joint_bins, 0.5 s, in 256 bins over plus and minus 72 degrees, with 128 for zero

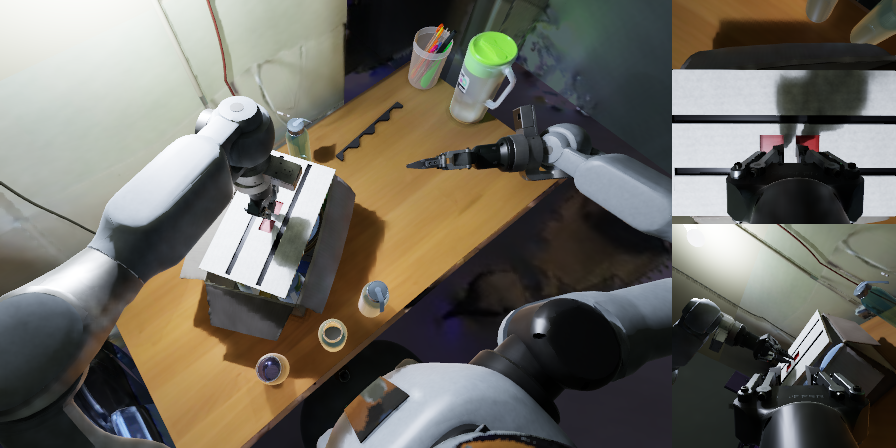R joints -154 25 99 105 106 -37 -54, 354 -363 342, 60 78 -16, 32 -42 -85, 32. L joints -41 -85 82 -73 -24 7 77, 494 -81 245, 3 -1 -100, -53 85 -2, 16. Camera 147 11 963, 30 -25 -92, -63 -77 0

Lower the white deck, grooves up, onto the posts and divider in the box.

128 128 128 128 128 128 128 80 127 126 131 130 122 133 127 0
